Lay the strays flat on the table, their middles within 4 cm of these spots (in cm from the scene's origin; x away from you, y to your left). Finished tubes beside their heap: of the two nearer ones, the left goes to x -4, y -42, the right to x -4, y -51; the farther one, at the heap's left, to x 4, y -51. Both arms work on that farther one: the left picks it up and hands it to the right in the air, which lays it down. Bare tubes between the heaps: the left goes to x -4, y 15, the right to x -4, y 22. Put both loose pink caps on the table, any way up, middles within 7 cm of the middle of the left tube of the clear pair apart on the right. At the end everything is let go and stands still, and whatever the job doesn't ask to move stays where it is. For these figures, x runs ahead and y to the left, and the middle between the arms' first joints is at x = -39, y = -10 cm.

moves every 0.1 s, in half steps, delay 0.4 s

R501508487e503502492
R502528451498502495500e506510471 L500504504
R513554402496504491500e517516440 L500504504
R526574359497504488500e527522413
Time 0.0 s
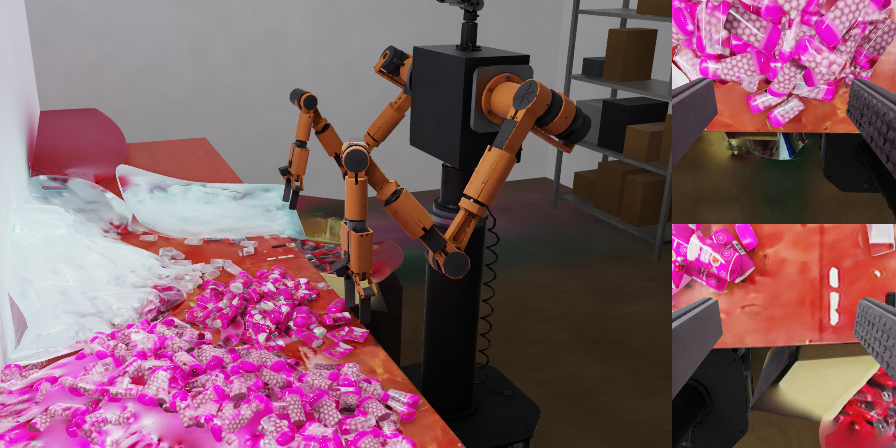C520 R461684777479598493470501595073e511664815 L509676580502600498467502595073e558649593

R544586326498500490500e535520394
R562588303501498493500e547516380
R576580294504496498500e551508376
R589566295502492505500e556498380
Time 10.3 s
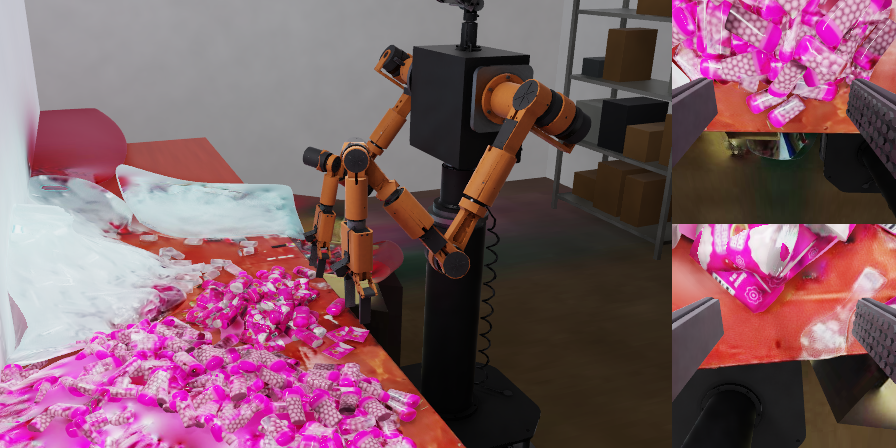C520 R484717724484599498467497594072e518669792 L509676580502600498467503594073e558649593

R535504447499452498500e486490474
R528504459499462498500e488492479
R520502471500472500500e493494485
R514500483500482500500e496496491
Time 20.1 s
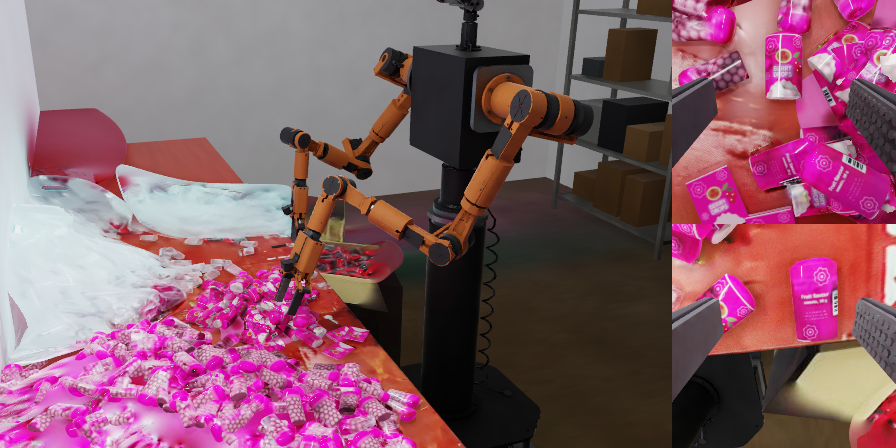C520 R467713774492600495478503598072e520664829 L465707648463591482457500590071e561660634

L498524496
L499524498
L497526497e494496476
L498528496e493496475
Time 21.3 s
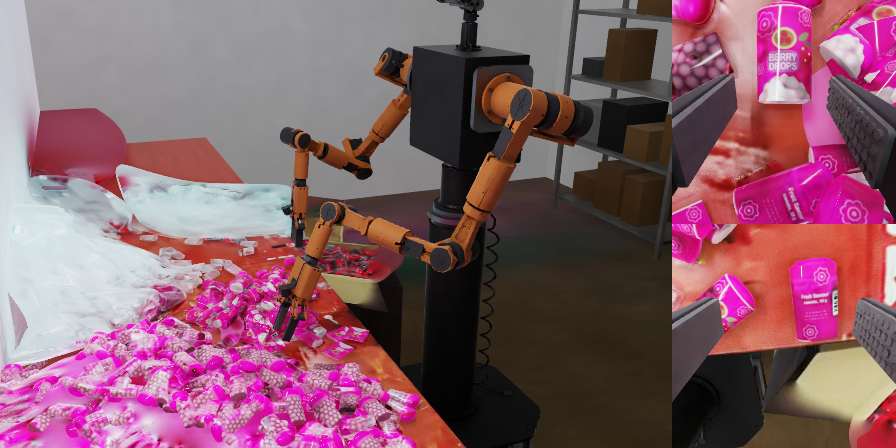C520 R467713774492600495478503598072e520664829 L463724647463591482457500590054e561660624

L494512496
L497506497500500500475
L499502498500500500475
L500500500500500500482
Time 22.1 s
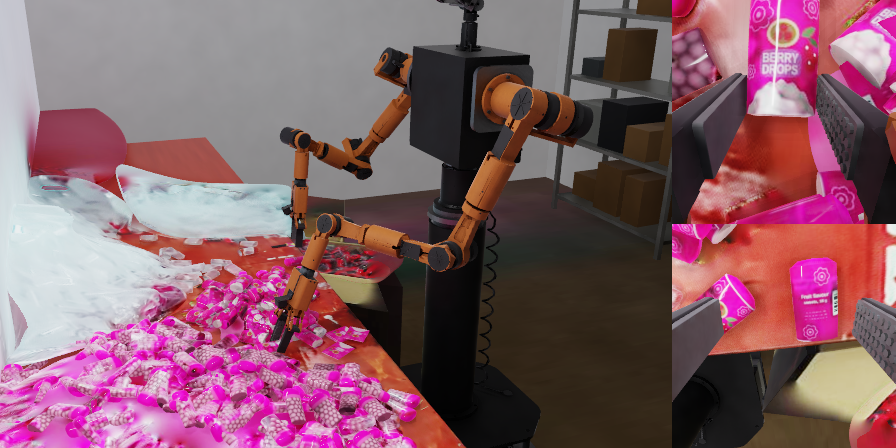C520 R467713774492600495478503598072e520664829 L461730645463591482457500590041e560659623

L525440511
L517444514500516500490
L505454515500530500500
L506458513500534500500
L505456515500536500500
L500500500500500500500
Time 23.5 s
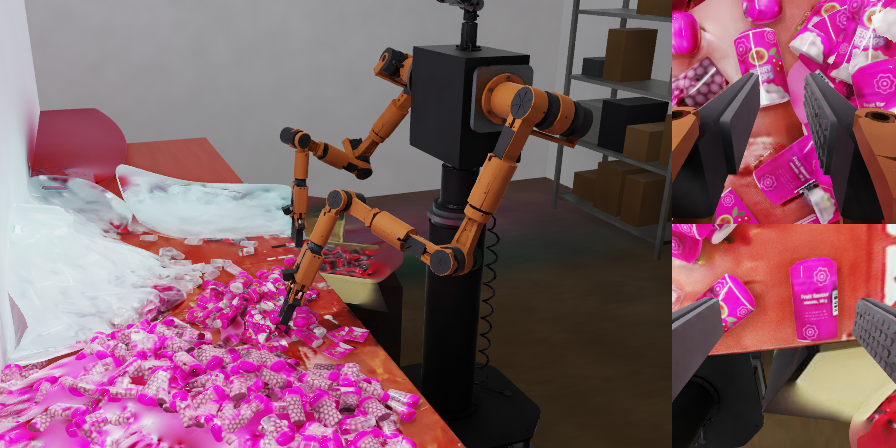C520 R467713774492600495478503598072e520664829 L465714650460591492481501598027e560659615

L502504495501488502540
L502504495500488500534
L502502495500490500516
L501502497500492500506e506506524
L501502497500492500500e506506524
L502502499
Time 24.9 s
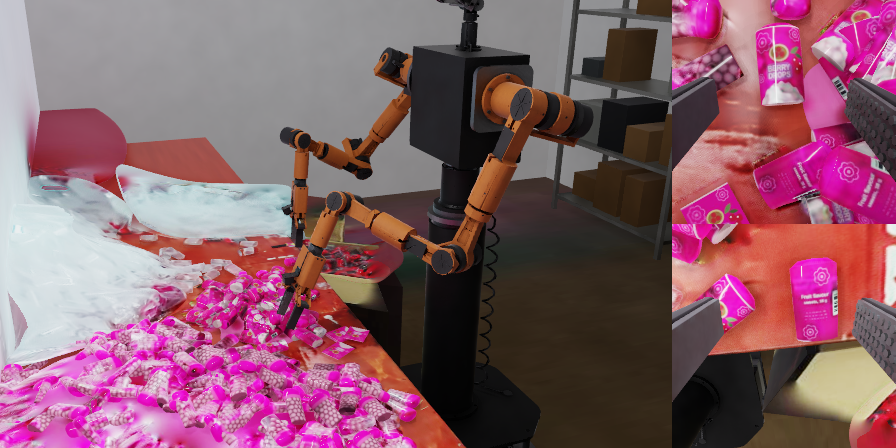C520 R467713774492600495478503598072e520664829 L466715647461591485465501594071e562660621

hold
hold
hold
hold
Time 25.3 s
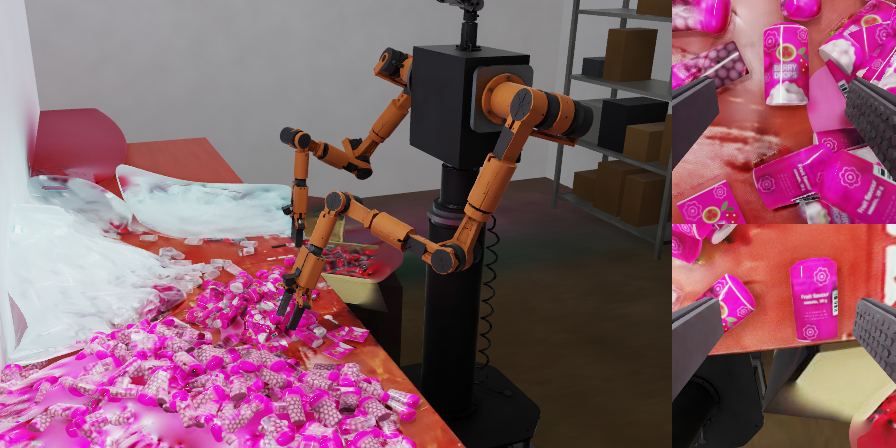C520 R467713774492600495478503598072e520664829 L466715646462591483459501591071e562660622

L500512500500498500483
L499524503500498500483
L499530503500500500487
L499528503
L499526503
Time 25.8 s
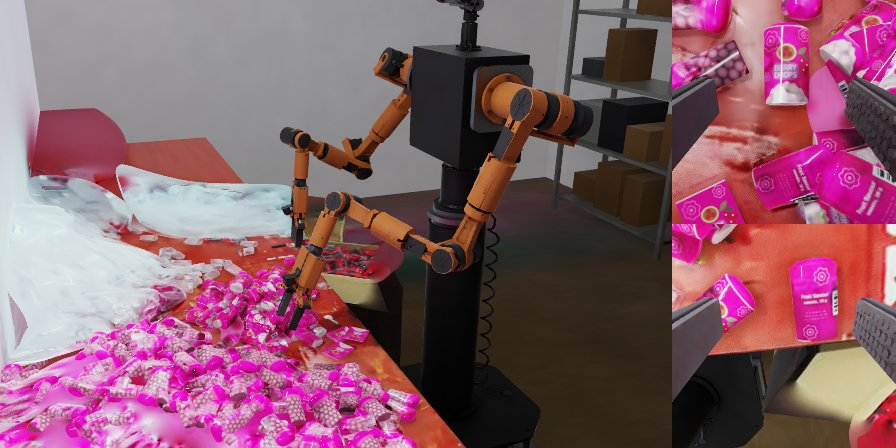C520 R467713774492600495478503598072e520664829 L466716646463591482459501591070e562661623

L499520503502498499500
L494520501
L489524496
L489526496
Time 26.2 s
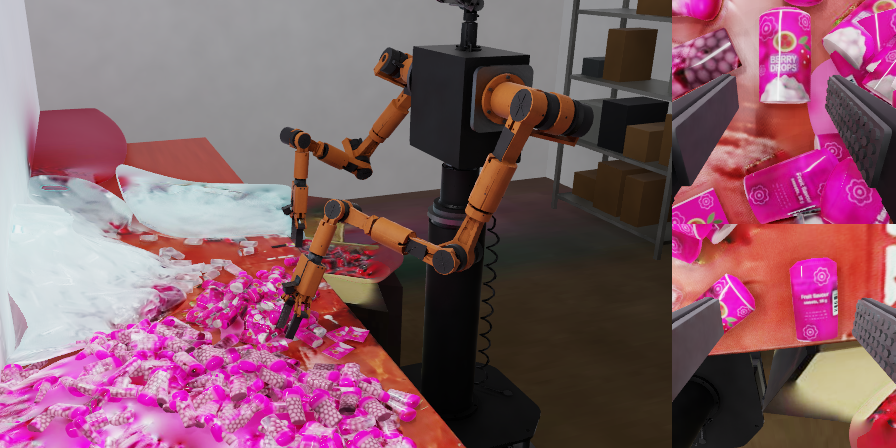C520 R467713774492600495478503598072e520664829 L466722647463591482458501591053e563661623

L489522496
L492516497
L495512498
L497506499500500500476
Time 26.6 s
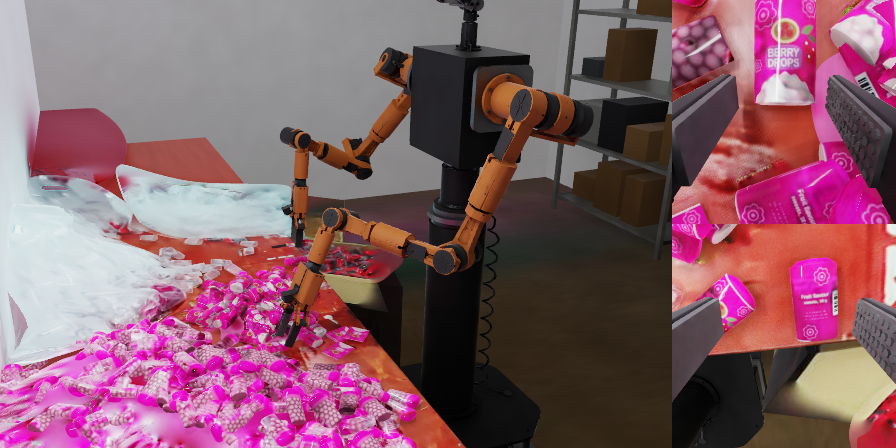C520 R467713774492600495478503598072e520664829 L465727646463591482457500590053e563661624

L500500500500500500476
L500500500500500500483
L500500500500500500489
L500500500500500500489
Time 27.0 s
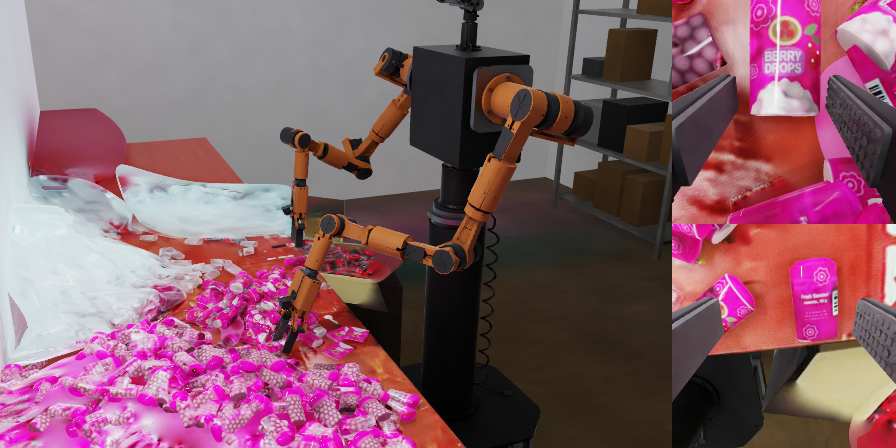C520 R467713774492600495478503598072e520664829 L464731645464591482457501590046e562661624

L500500500500500500489
L511470506
L523442512
L518446511500516500490
L506454513500532500490
L504456514500534500490
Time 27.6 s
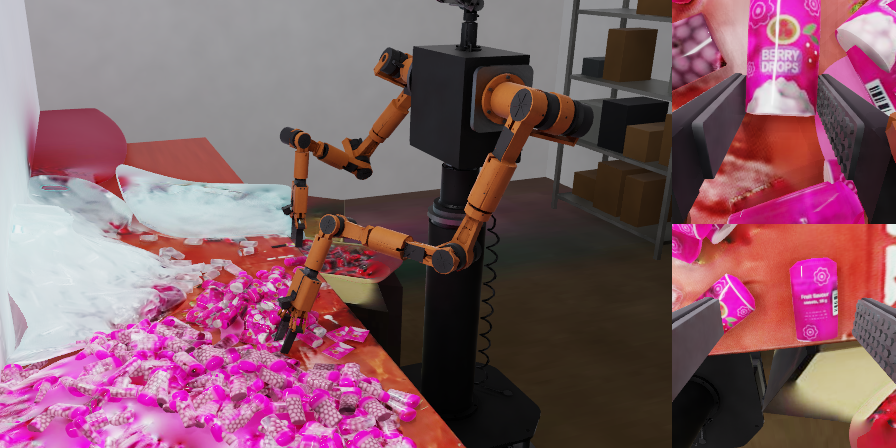C520 R467713774492600495478503598072e520664829 L464728646464592482457500590041e562661623

L505456515500534500490
L506458517500536500490
L506458517500536500490
L506458519500534500490e498496486
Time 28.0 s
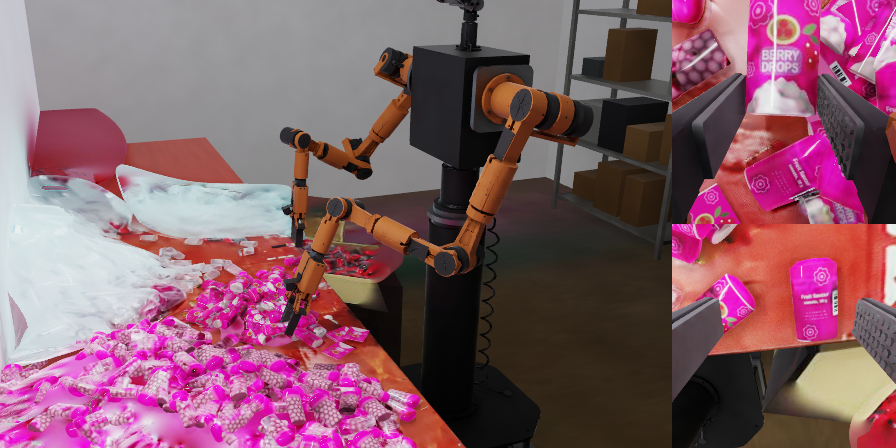C520 R467713774492600495478503598072e520664829 L467718649462592489471500596041e563661620

L507458521500534500490e500498496
L509460525500534500490
L511460528501534502490
L508460527501536502490
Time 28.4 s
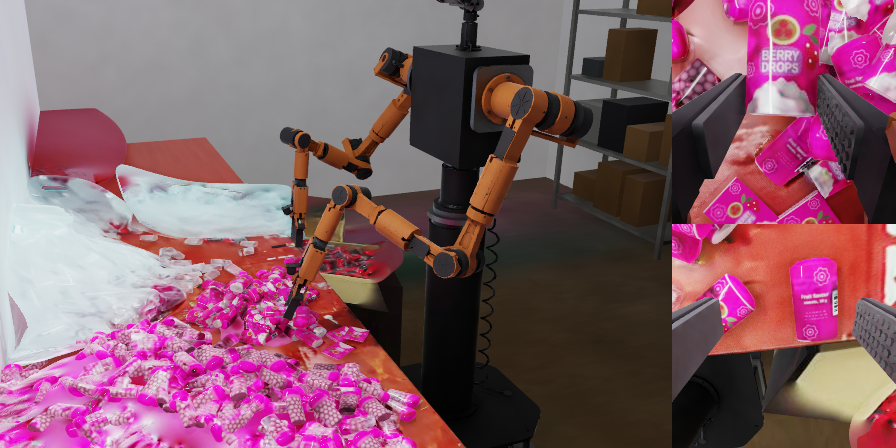C520 R467713774492600495478503598072e520664829 L468708653460592500502501600041e561659612

L511460528500536500490e486488498
L510460531500534500490e484490507
L511460534500534500490
L512460536500536500490
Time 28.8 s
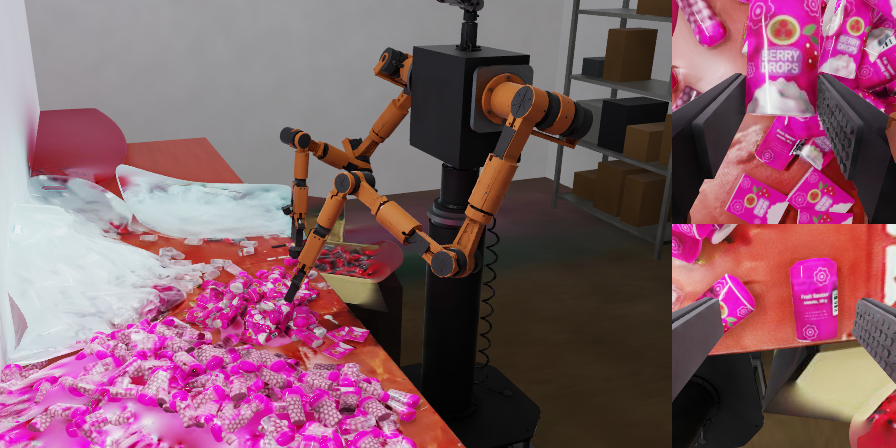C520 R467713774492600495478503598072e520664829 L471699660461592511528500596041e559657610

L512460536500536500490
L513462538500534500490
L514462540500534500490e475482513
L507476525500520500490e487492515
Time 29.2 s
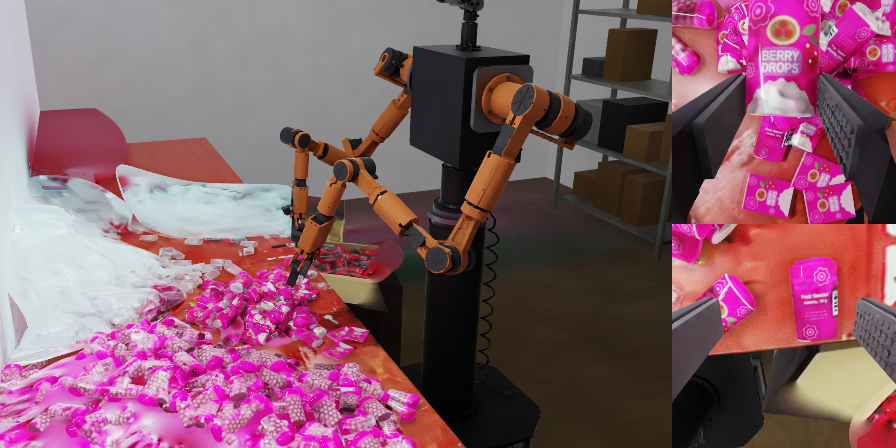C520 R467713774492600495478503598072e520664829 L473691666466592521553500585041e555654609

L501494506
hold
hold
hold
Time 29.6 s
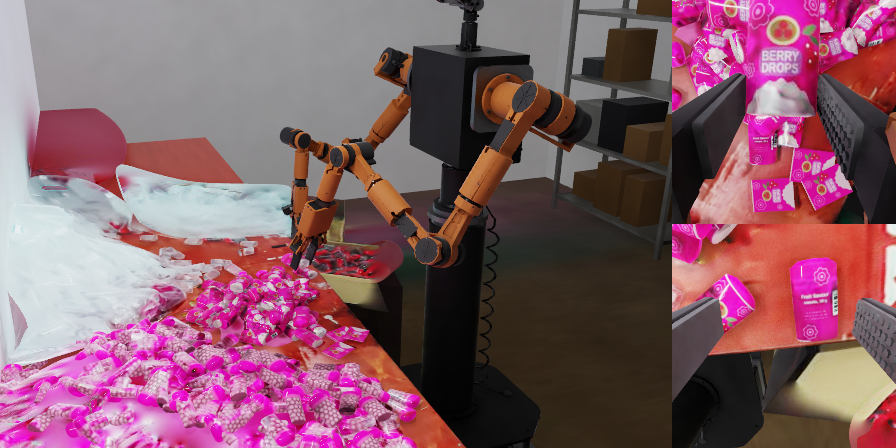C520 R467713774492600495478503598072e520664829 L476685673472592527570501571041e550650609

R495500494500504500500e497502493
R483496473495514498500e485504472
R470488443489528494500e471506445
R459480413485538491500e456504417
R452470385483544486500e445498393
R455458367482548480500e438486377
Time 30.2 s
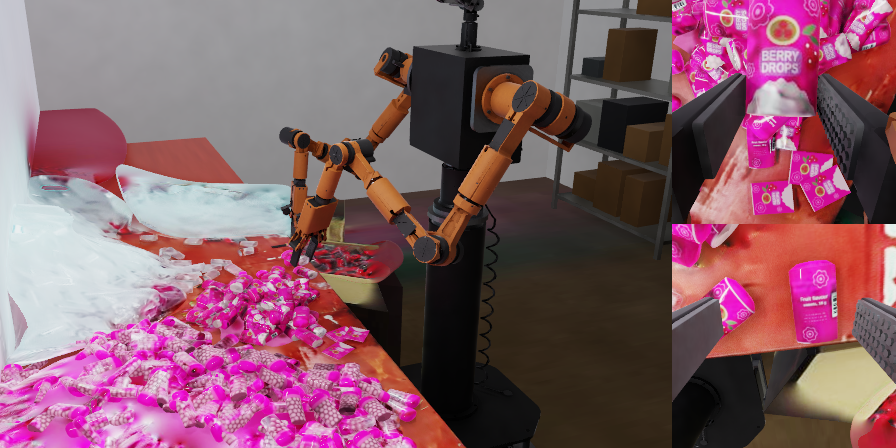C520 R466713773492600495481504598072e519664827 L476684674472592528571501571041e550650610

R461444346481550478500e435474362
R477434337484548474500e443462359
R490420329486544469500e445446354
R506412330490536469500e453434359
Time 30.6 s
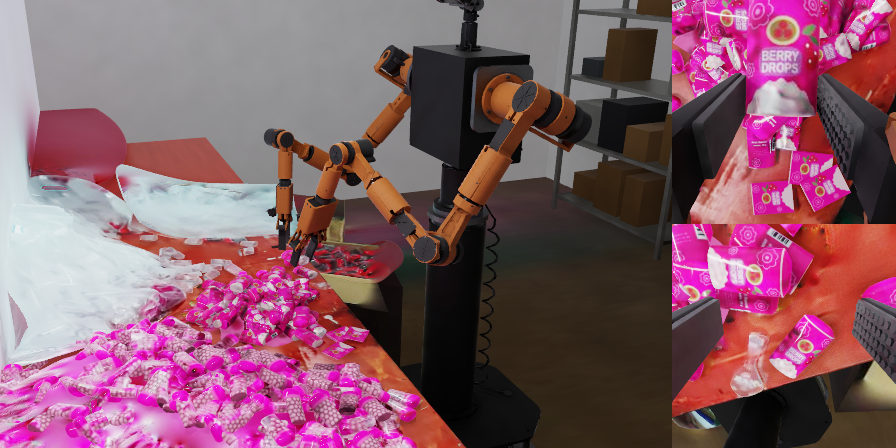C520 R458709754498599486513515598072e510664809 L476684674472592528571501571041e550650610

R524410340495532469500e464428367
R536410356498526472500e477426381
R544418379503518477500e485430399
R545432405505514482500e491438418
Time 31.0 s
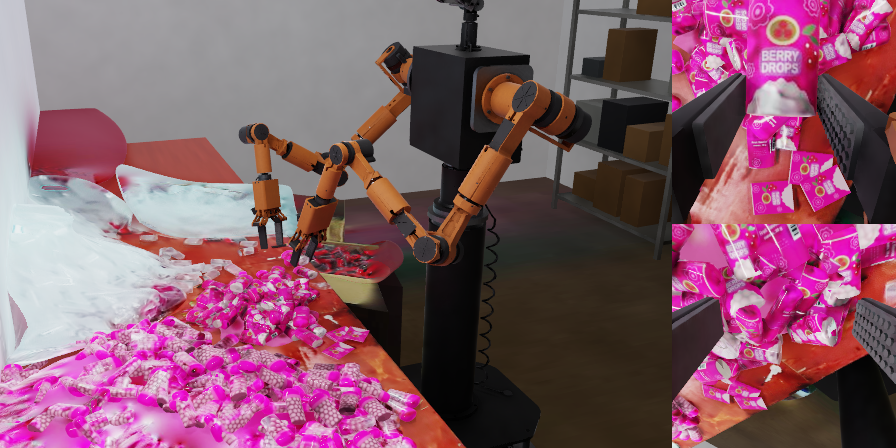C520 R454692715514595473554516583072e497653777 L476684674472592528571501571041e550650610

R537448431505510487500e497452440
R524470461503504492500e500470465
R509488485e501488487
R501498497
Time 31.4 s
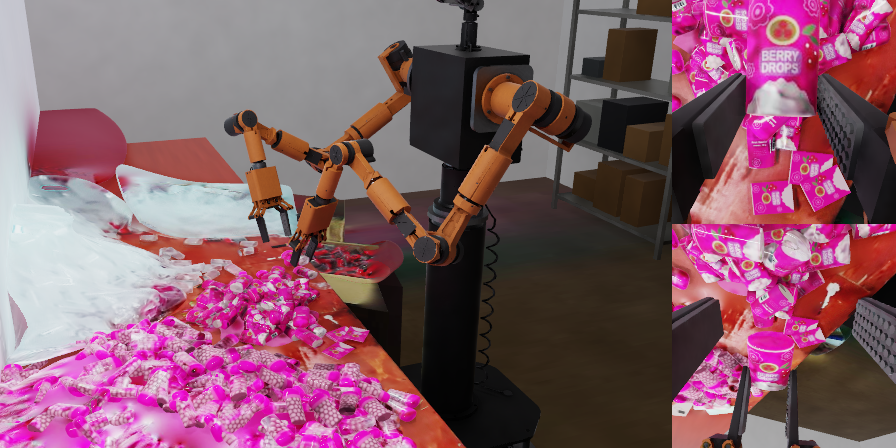C520 R461677692525592471568505573072e493641757 L476684674472592528571501571041e550650610

hold
hold
hold
R503510497500500500491
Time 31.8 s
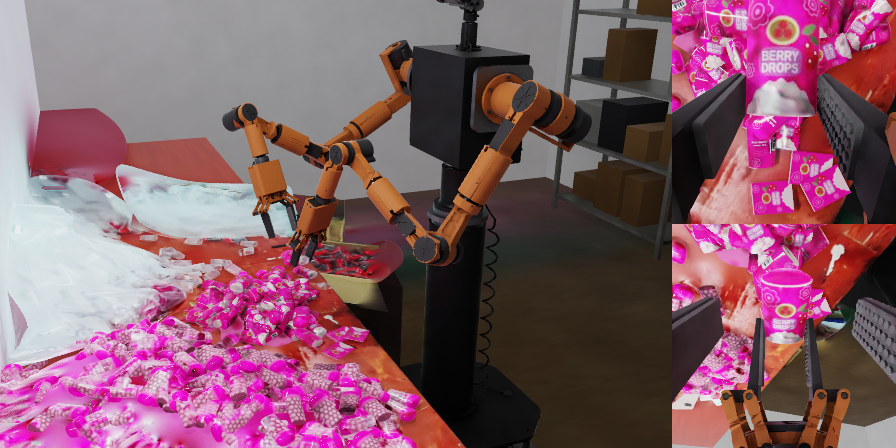C520 R465672684529592472570500571072e493636750 L476684674472592528571501571041e550650610

R506522493500500500491
R507526490502500499493
R507522490
R509522491
R507524492
R509528491
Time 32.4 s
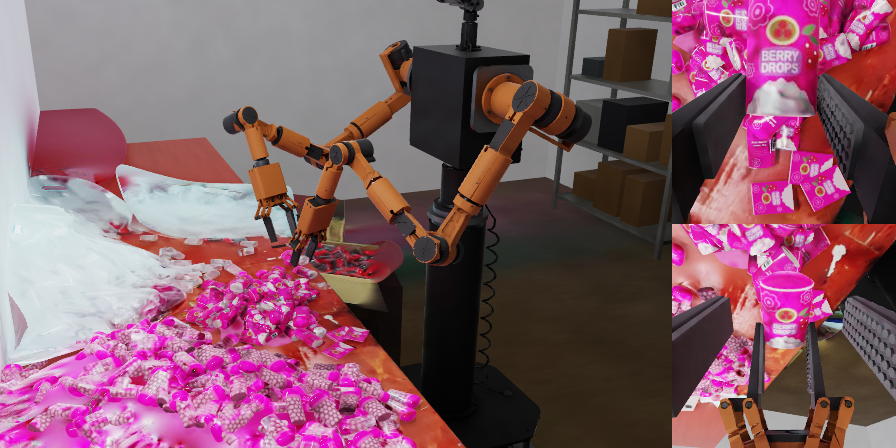C520 R466675683529592472571499571062e494637750 L476684674472592528571501571040e550650610

R507524492e503512512
R506518495e499510512 Le504506509
R504512498 Le505506511
R502506499500502500467
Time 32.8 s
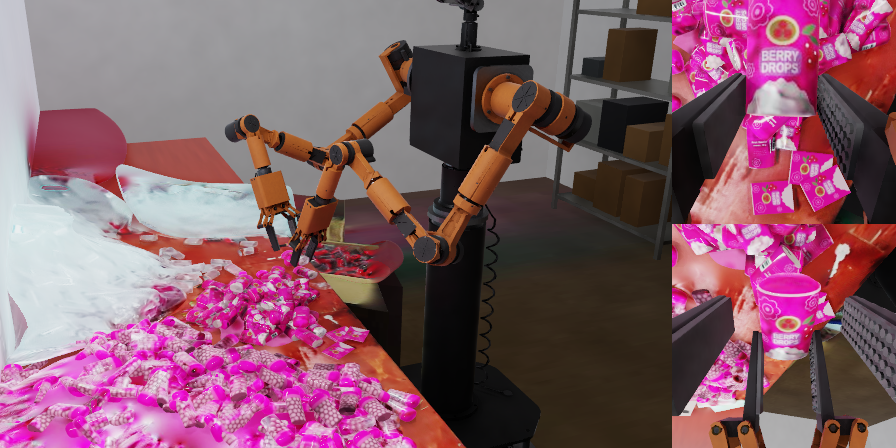C520 R467679682529592472571499571062e495638750 L476684674472592528571501571040e550650610

R500502500500502500467
R500502500500500500476
R500500500500500500489
R500500500499500498489
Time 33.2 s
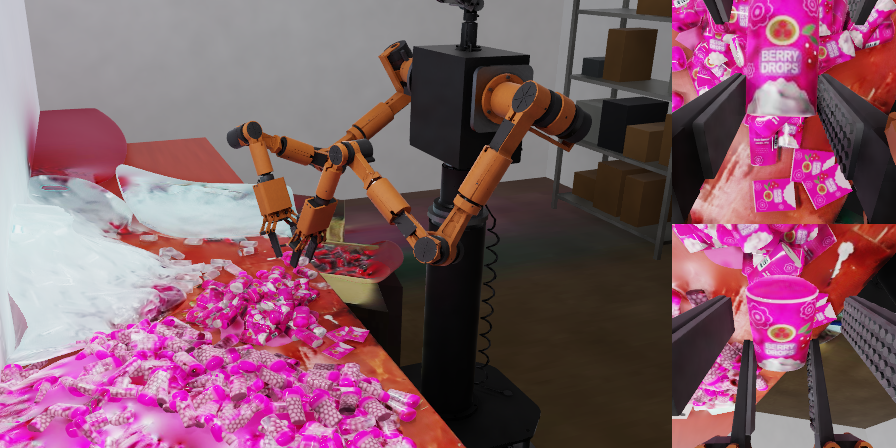C520 R469683681529592473570499571057e496640751 L476684673472592527570501571040e550650611

R500500500500500500489
L500500500500500500519
L500500500500500500519
L500500500500500500516
hold
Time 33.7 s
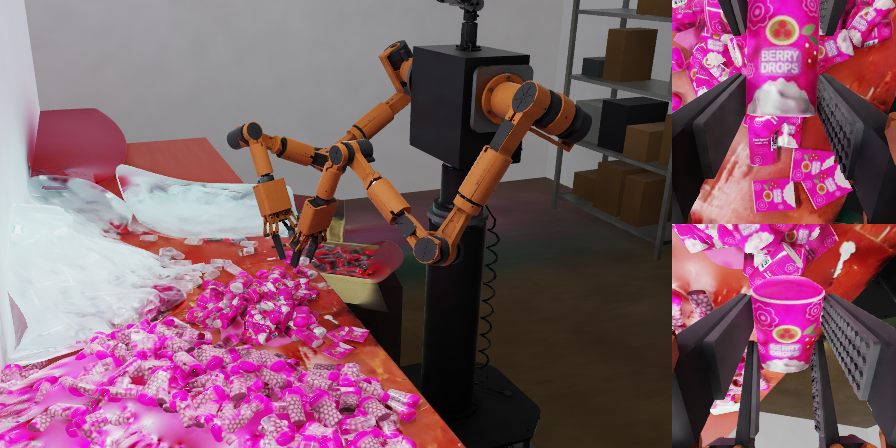C520 R469683680529592472571499571041e496640751 L476685673472592527571501570040e550650611

hold
hold
hold
R485480516 L507476492500500500516
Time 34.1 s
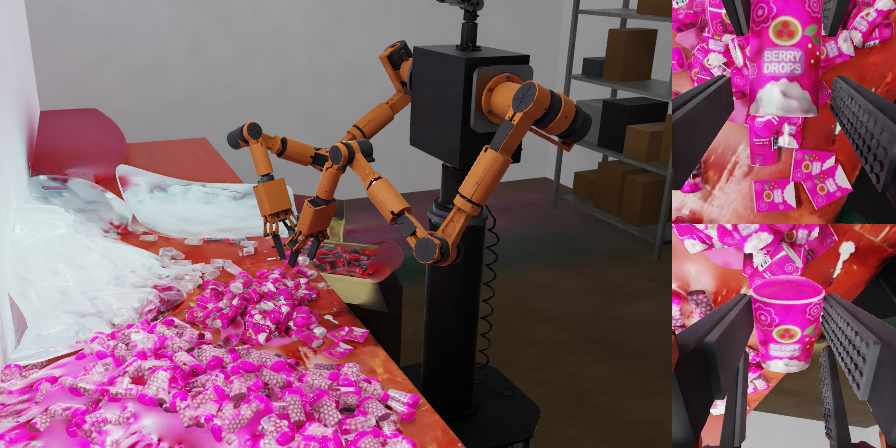C520 R469683680529592472571499571041e496640751 L476685673472592527571501571057e550650611

R468460532 L515452484500500500516
R467446552500516500490 L516440482501500502512
R474442569500532500490 L518440481
R488470545500520500490 L510466489
R499496512 L502494499
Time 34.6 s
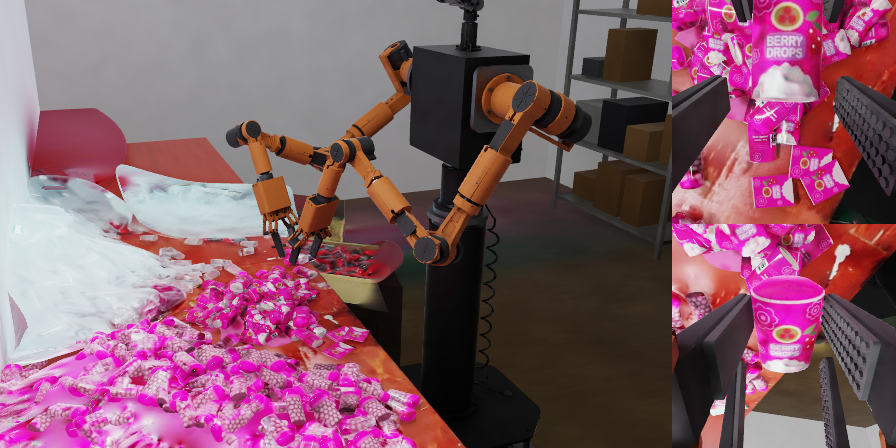C520 R467681683529592473571499571041e495640752 L477681672472592527571500571065e550650611

hold
hold
hold
R491512515499500498490e498508514
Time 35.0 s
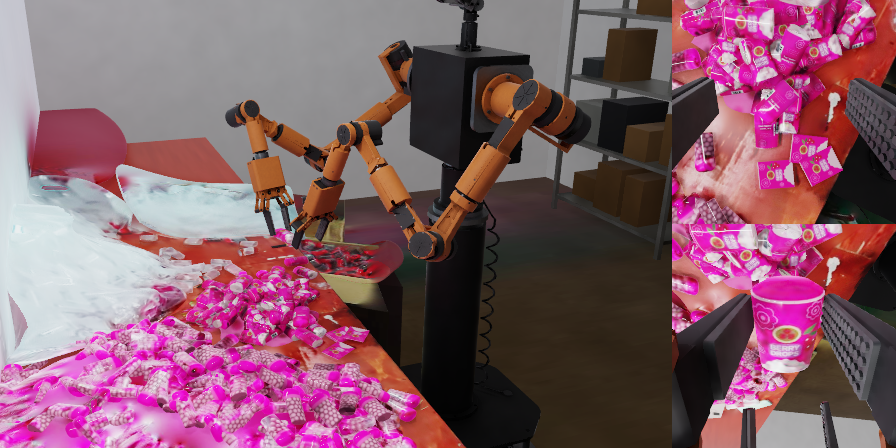C520 R462672693525592469580499560041e492641757 L480672670471592528571501571072e547647610

R466544560498502496490e492524550
R440584619498506495490e489542597
R426612676498510495490e492554638
R427624722498512496490e503554666
R436622755499512498490e515544682
R453606765503512501490e525528682
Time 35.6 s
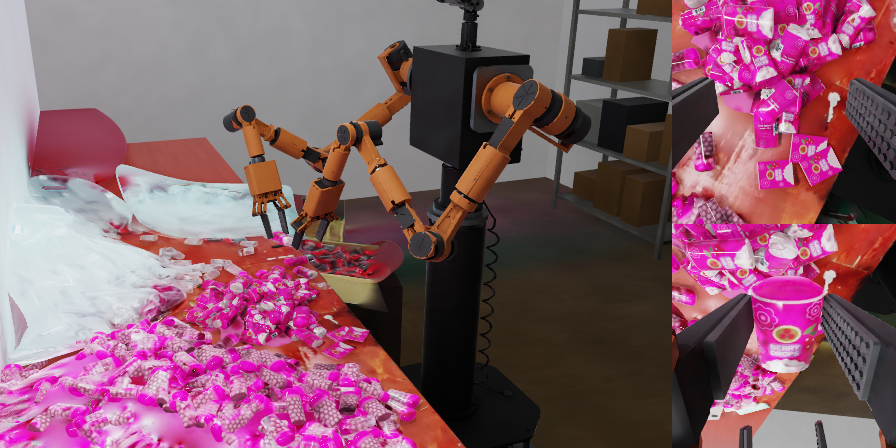C520 R456681705526591467580498560041e492645769 L480672670471592528571501571072e547647610

R471578741504512505490e531514660
R485552700504510505490e532502628
R496526622503504503490e520498574
R498508549e509498529
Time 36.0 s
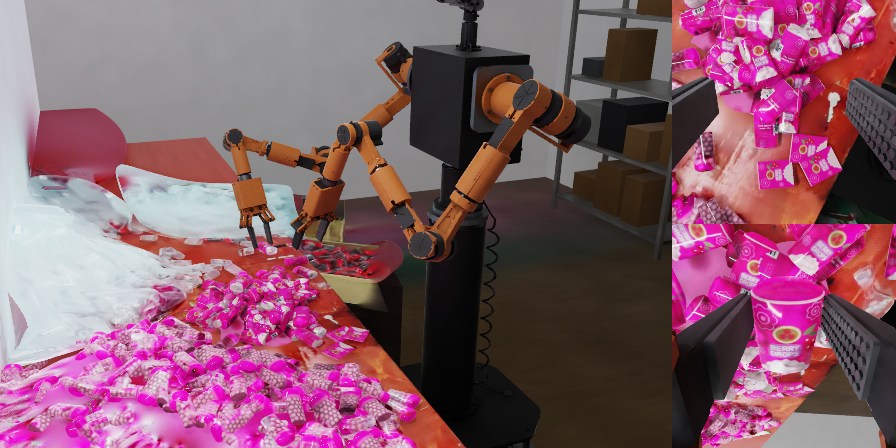C520 R443706755525590464584498554040e493654800 L480672670471592528571501571072e547647610

R500502509
hold
hold
hold
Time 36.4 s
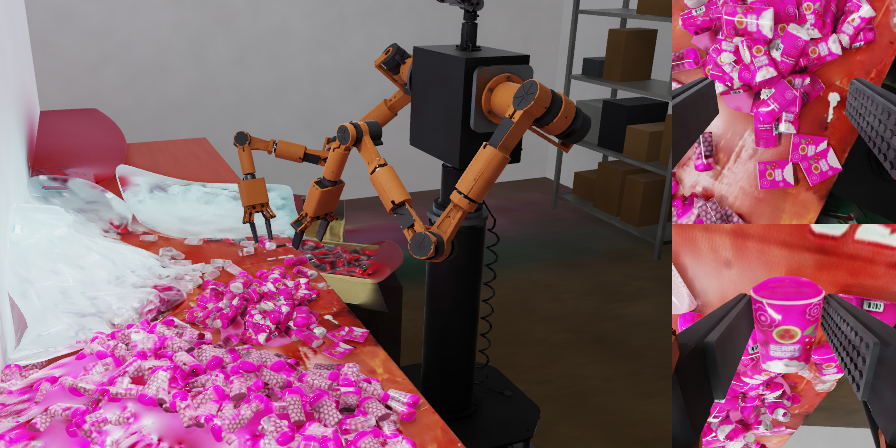C520 R441713784521591465586499550040e497655820 L480672670471592528571501571072e547647610

R503510497
R505522491
R506526489
R506526489
R508526490502502499490
R508526490
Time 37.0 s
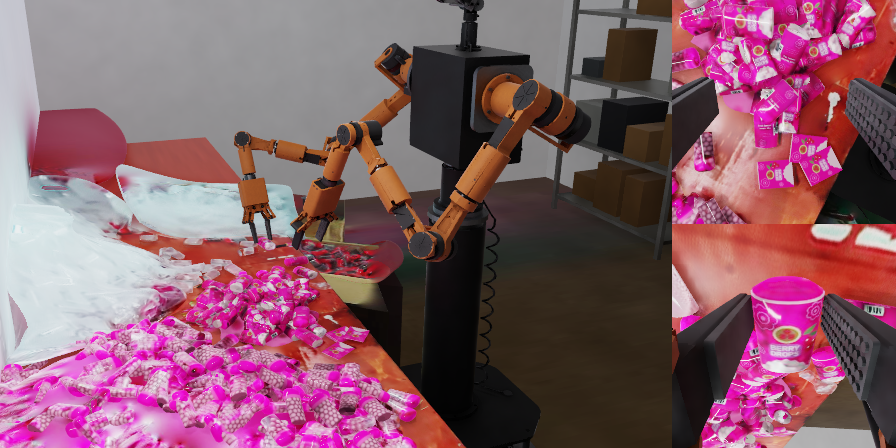C520 R441714783521591465586500550040e498655821 L480672670471592528571501571072e547647610

R506526489
R503518492
R506518493
R507524490
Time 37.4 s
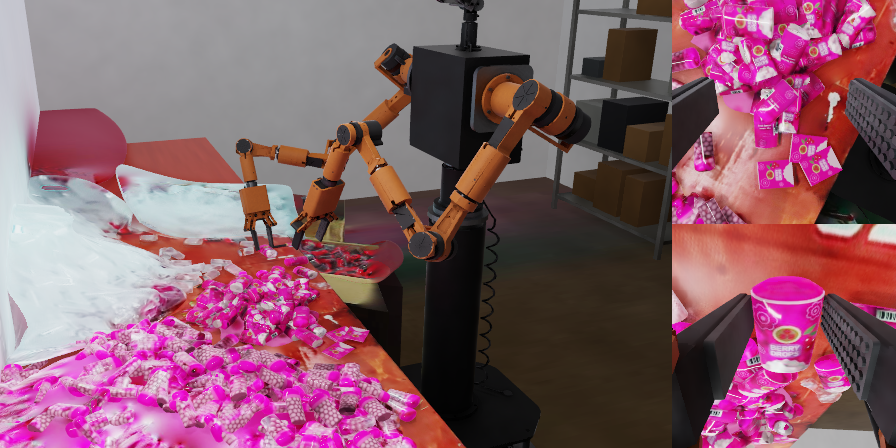C520 R442720780521592465587499550040e500657819 L480672670471592528571501571072e547647610

R507528490
R505524491
R504518494
R504512494
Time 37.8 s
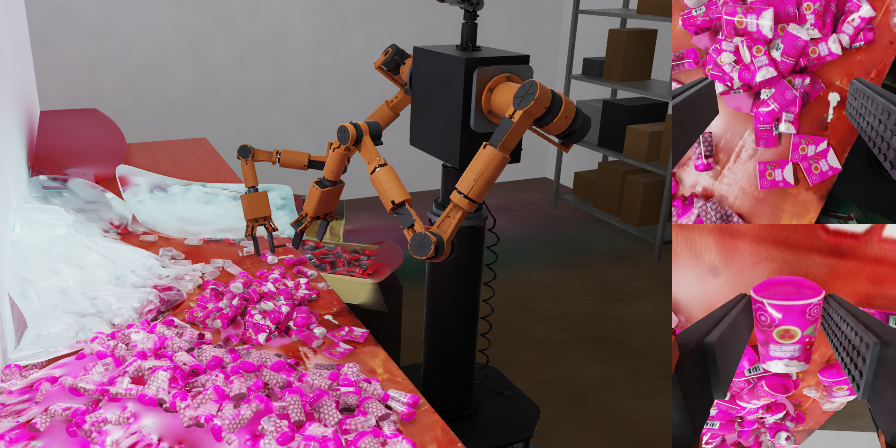C520 R443724779521592465587499549040e501658818 L480672670471592528571501571072e547647610

R503506497500498500514
R502502499500500500514
R500502500500500500512
hold
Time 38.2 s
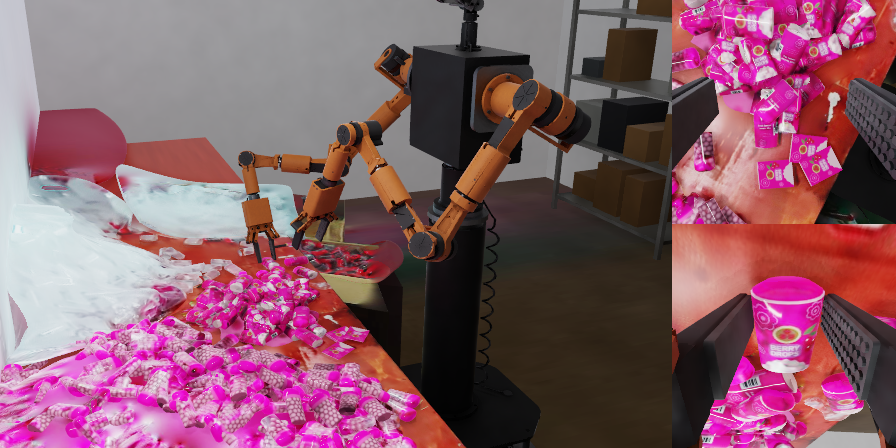C520 R444728777521592465587499549040e503659817 L480672670471592528571501571072e547647610

hold
hold
hold
R494470511
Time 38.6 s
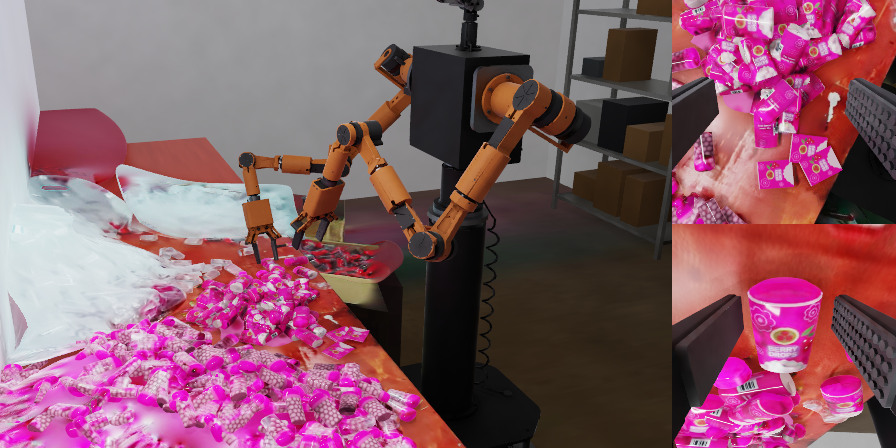C520 R444729777521591466587499550052e503659817 L480672670471592528571501571072e547647610

R487440524
R486424493511492510520
R490418458522484519520
R497454464514488511515
R499488492
hold
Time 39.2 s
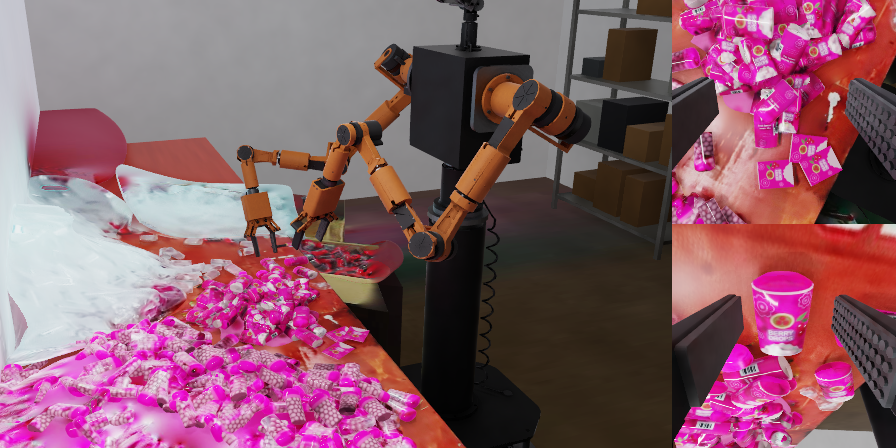C520 R443721779520592468586499551055e501658817 L480672670471592528571501571072e547647610

hold
hold
hold
L490506498502494499500e499500503
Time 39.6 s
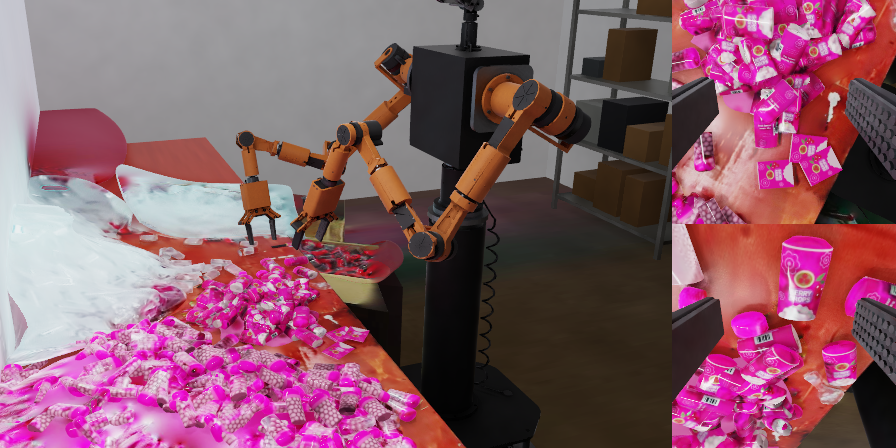C520 R442713773516596476583501556071e499657814 L480672670471592528571501571072e547647610

L463522491504476498500e503506507
L431548479505456498500e509512516
L409572464504440500500e517520523
L404594447503432503500e522524525
L405608431502430505500e528528529
L418616421500432509500e527528531
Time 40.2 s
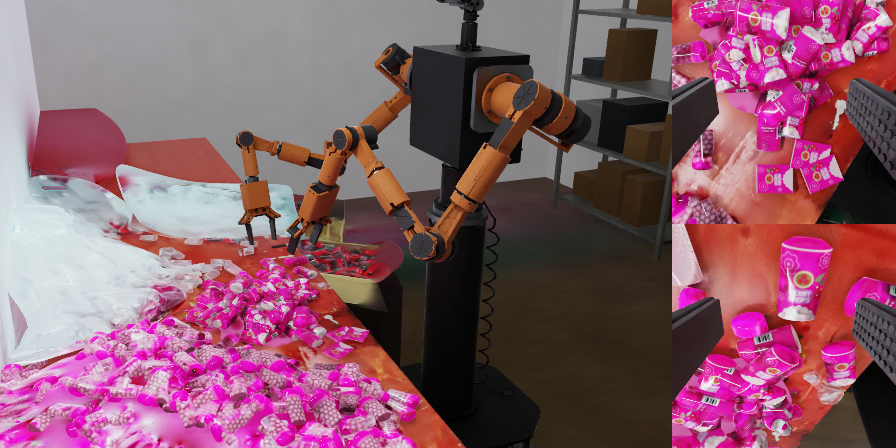C520 R442713774516596476583501556071e499657814 L472677667467591524557498582072e549649611

L437614423496440511500e527526531
L457608429493452510500e525522530
L473590444493464510500e520518526
L487570462496476506500e517512519
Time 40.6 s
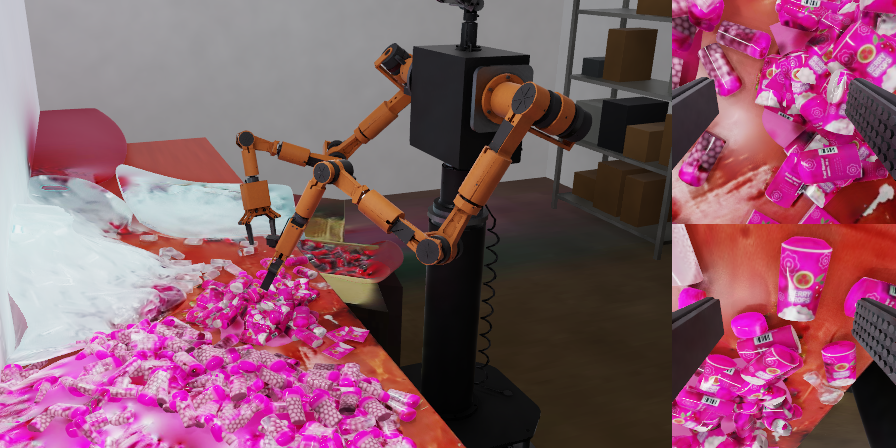C520 R442713774516596476583501556071e499657814 L451699653455589505507498600072e553654617

L493540479498486505500e511508510
L497514493e504504505
hold
hold
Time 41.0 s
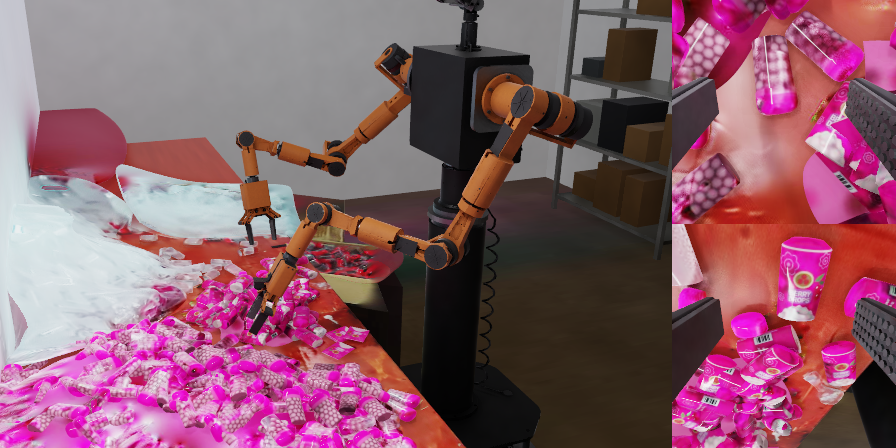C520 R442713774516596476583501556071e499657814 L444718641450586488478501598072e557657622

hold
hold
L503512501500496500484
L504524505500492500484
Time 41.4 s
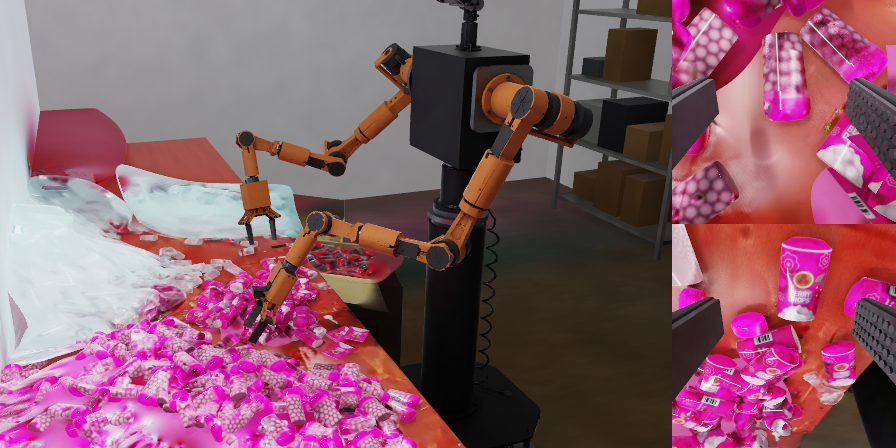C520 R442713774516596476583501556071e499657814 L444720640449585486476501597072e558658623

L506528508500490500488
L504516505500494500500e489492485
L496514500e480486470
L487520495
L484522494
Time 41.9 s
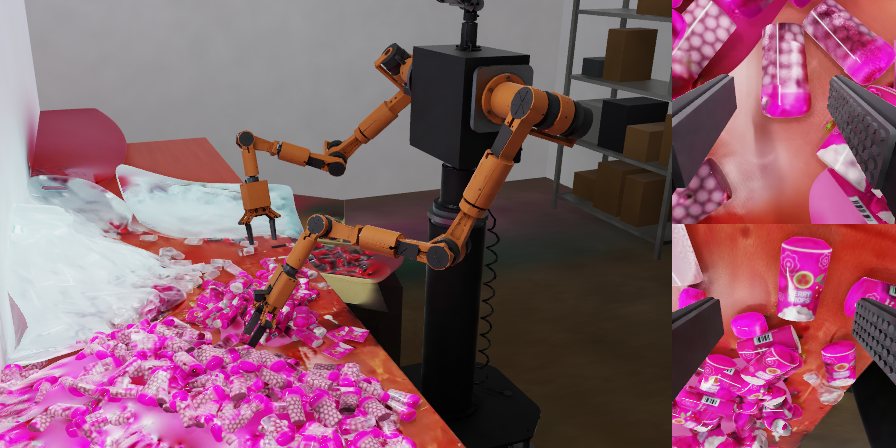C520 R442713774516596476583501556071e499657814 L444724641449585484471501596053e558658624

L488520497
L490514498
L492510497e485488487
L495506498500500500473e487490486
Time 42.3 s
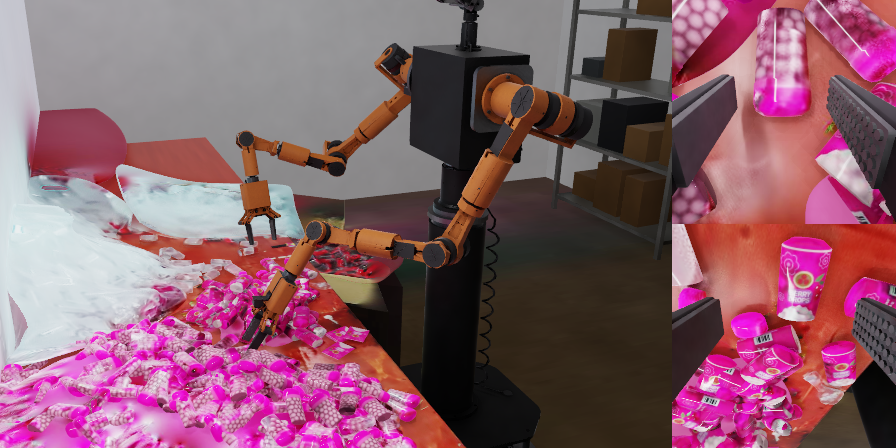C520 R442713774516596476583501556071e499657814 L443728640450585484470501595054e556657622

L500502500500500500473
L500500500500500500481
L500500500500500500490
L500500500500500500491
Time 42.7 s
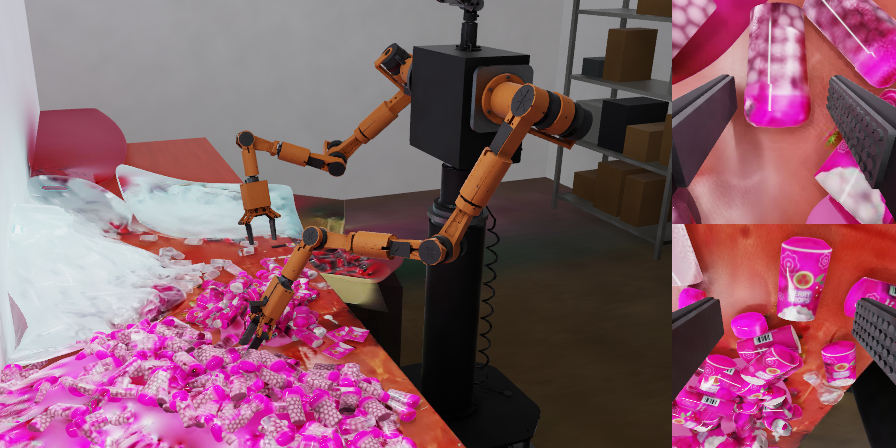C520 R442713774516596476583501556071e499657814 L441730641450585484470500595050e554655621

L500500500500500500491
L517472503
L533446509
L533428505500490500490
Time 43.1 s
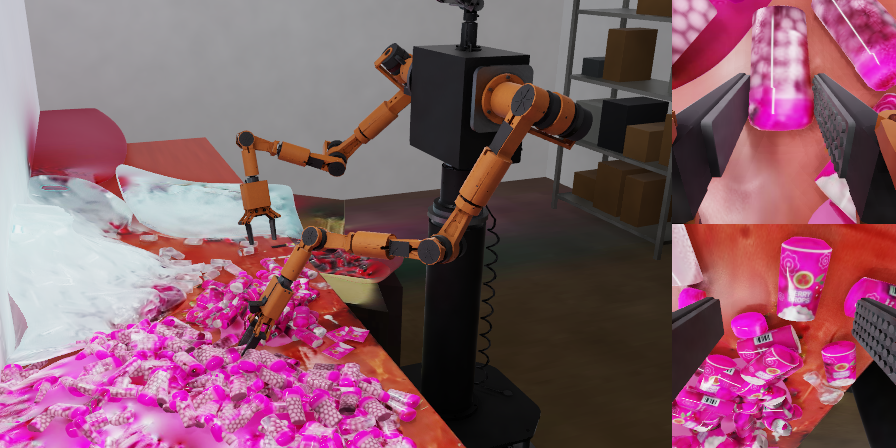C520 R442713774516596476583501556071e499657814 L441730640449585484470500595036e554655621

L532422499499478498490
L536418497500474500490
L541418499500476500490
L549422496500476500490
L557422496500474500490
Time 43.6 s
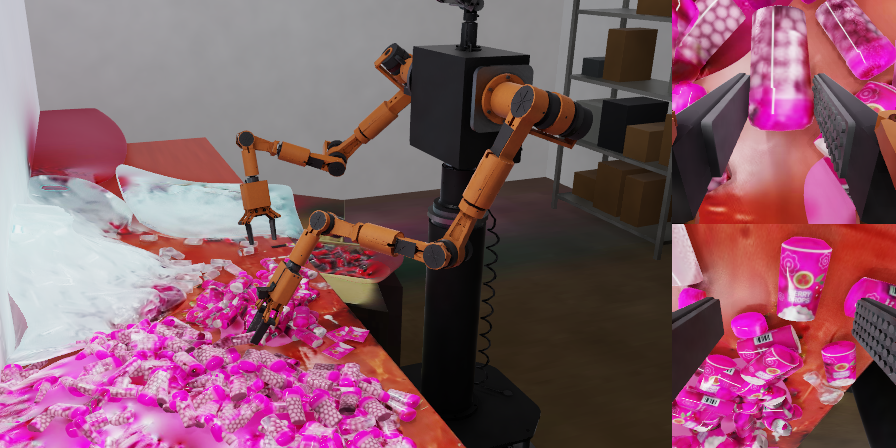C520 R442713774516596476583501556071e499657814 L448717640452585479462501592036e556657621

L567426494500474500490e500500511
L574426493500476500490e500500509
L542460496500488500490
L511490500
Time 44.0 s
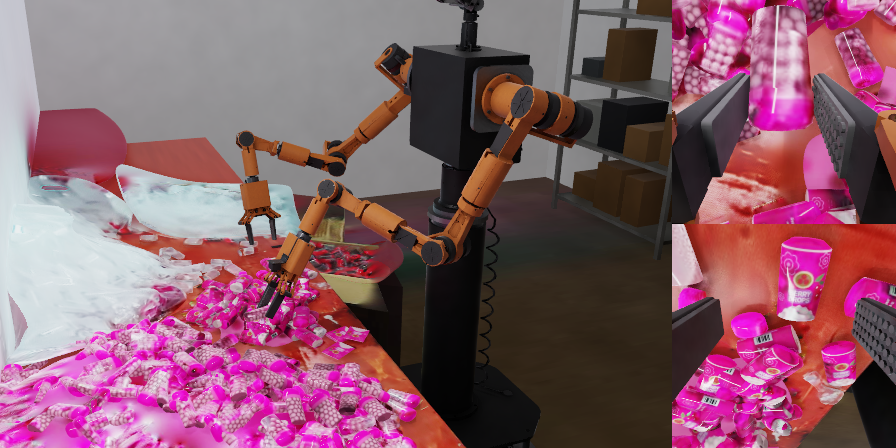C520 R442713774516596476583501556071e499657814 L458699639456585470445501583036e556657625

hold
hold
hold
hold
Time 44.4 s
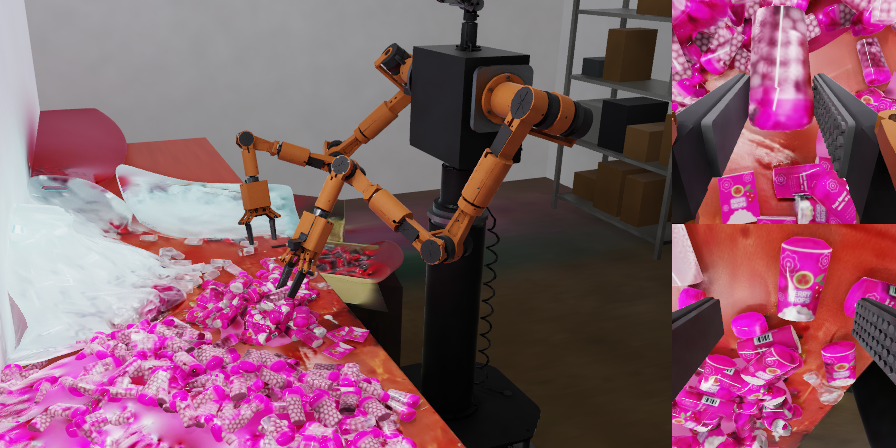C520 R442713774516596476583501556071e499657814 L468690638459585466436501577036e557658627

L510512498e511508500
L539540489498498501490e544530491
L579574482496496502490e587554485
L617598478e626568478
L644602483e652564477
L662592490e667554477
L668578498e672536477
